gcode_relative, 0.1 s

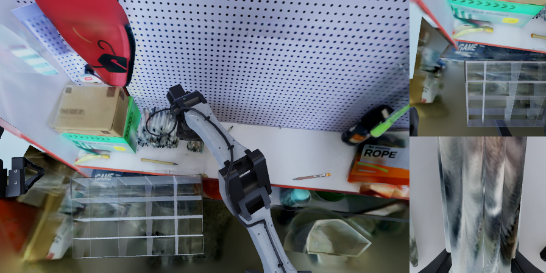R 474 -10 41, 17 -4 -98, -16 -99 1, 39. L 266 358 297, 45 -1 -89, 0 -100 1, 98. Camera 108 -30 706, 48 -2 -88, -5 -100 0

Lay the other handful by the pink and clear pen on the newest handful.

T1 G91 G1 X-0.1 Y0.1 Z-0.5 A-0.3 B0.4 C0.3 S58.7
